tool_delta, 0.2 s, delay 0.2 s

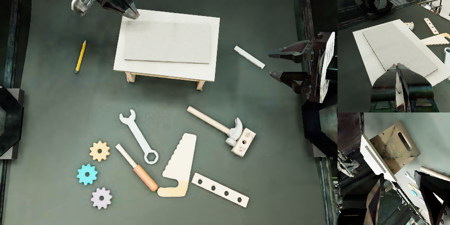R 239 549 223, -75 55 36, 30 77 -56, 47. L -74 524 330, 79 38 -49, -52 -1 -85, 0. Camera 711, 1 98 20, 100 -1 0

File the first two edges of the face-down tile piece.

R524503509491514534499 L500500500
